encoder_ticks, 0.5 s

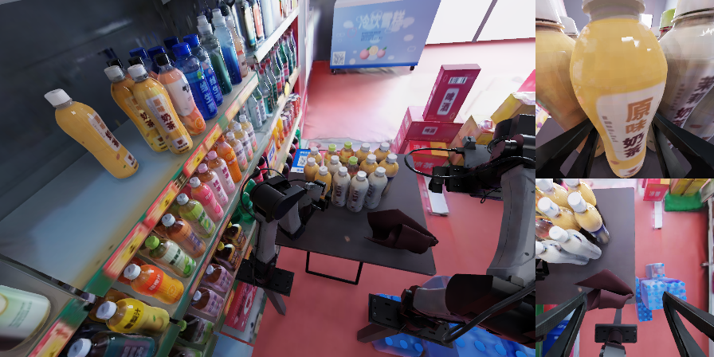R joints -12 78 97 -83 -6 -12, 279 -273 303, 46 1 -89, 1 -100 -1, 98. L joints -26 109 18 86 -7 -1, 373 74 107, 94 -32 -8, -32 -95 0, 66. Camera -182 34 799, 60 31 -74, 30 -94 -15
1907,2933,3156,1101,1976,1917,98,1757,3287,2258,3029,1969,2041,66

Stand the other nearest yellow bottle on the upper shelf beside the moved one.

1907,2933,3156,1101,1976,1917,98,1765,3300,2280,3022,1985,2046,65
